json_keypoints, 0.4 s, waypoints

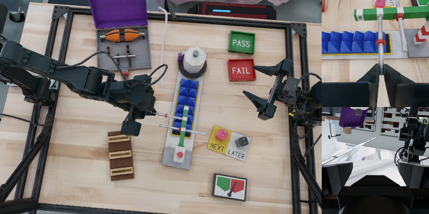R 56 -224 193, 32 95 3, -94 32 -8, 80. L -50 67 122, -8 -66 -75, -99 12 0, 6. Camera -258 27 964, 26 2 -97, 8 -100 0
{"right": {"points": [17.1, -337.9, 189.3, 102.8, -240.5, 197.2, 8.7, -208.2, 189.5]}, "left": {"points": [-39.9, 146.6, 212.0, -62.6, 69.0, 122.3, -36.6, 65.8, 122.3]}}

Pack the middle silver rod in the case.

{"right": {"points": [17.0, -337.8, 189.2, 102.6, -240.4, 197.1, 8.4, -208.2, 189.4]}, "left": {"points": [-37.0, 170.9, 217.6, -56.7, 92.8, 128.1, -36.9, 90.4, 128.0]}}
